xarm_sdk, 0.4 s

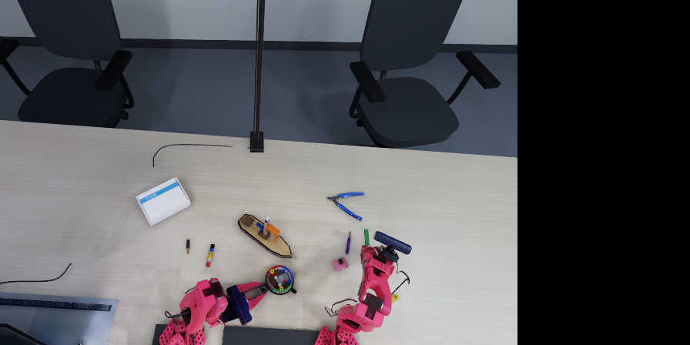R 223 -297 41, 50 -26 -82, -15 -97 21, 15. L 110 6 18, 45 -78 -43, -87 -50 0, 19. Camera -105 24 878, 57 0 -82, 4 -100 3
right.set_servo_cartesian([222.6, -296.6, 41.4, 165.8, -31.8, -1.5])
right.set_gripper_position(112)
left.set_servo_cartesian([109.5, 6.1, 18.0, -179.6, -64.5, -60.3])
left.set_gripper_position(142)

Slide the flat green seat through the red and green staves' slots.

right.set_servo_cartesian([223.8, -299.5, 39.7, 171.0, -20.5, -3.8])
right.set_gripper_position(182)
left.set_servo_cartesian([109.3, 6.2, 18.0, -179.7, -64.5, -60.2])
left.set_gripper_position(0)
